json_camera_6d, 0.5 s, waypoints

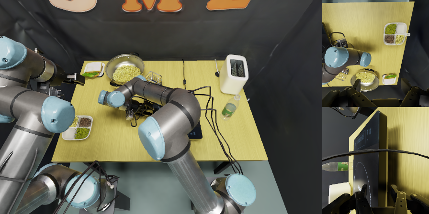R -45 32 1035, 84 27 47, -54 48 69, 55. L -359 -97 690, -1 8 100, -100 -1 -1, 88. Camera 956, 1 -54 -84
{"right": {"position": [-0.045, 0.032, 1.035], "rotation": [0.040, 0.834, -0.550, -0.538, 0.482, 0.691], "gripper": 0.055}, "left": {"position": [-0.359, -0.097, 0.690], "rotation": [-0.011, 0.997, -0.082, -1.000, -0.012, -0.007], "gripper": 0.088}}

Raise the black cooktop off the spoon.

{"right": {"position": [-0.037, 0.034, 1.040], "rotation": [0.039, 0.832, -0.554, -0.536, 0.485, 0.691], "gripper": 0.000}, "left": {"position": [-0.359, -0.097, 0.690], "rotation": [-0.011, 0.997, -0.082, -1.000, -0.012, -0.007], "gripper": 0.088}}
